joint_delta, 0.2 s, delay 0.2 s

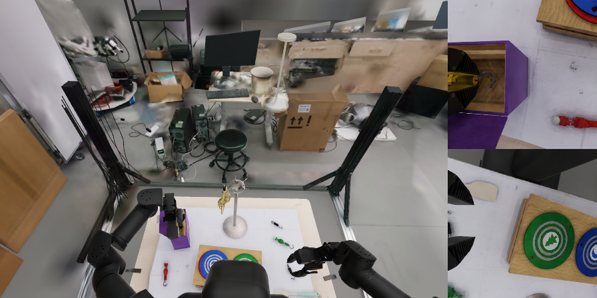R joints -107 -100 124 -134 -15 12 61, 277 -265 170, 0 48 -88, 98 18 10, 39. L joints -67 50 -66 -78 -27 -54 -81, 472 278 136, 6 1 -100, -19 98 0, 12. Camera -75 20 1256, 71 2 -71, 2 -100 -1

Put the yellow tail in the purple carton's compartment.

R500608549679367230442505 L503499499499498502501515
